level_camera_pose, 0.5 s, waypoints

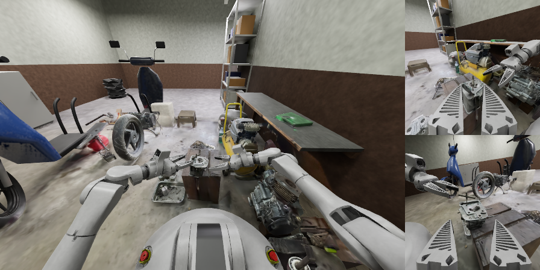R 71 543 511, -87 41 26, 35 17 92, 119. L -88 478 479, 61 39 68, 75 -1 -67, 60. Base. Camera 663, 0 54 84, 100 0 0
R518636378413541526535517592119 L478619370561539568575499433060 B500500500

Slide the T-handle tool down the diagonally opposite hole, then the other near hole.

R518635379413541526536516592119 L478619370562539568574499433060
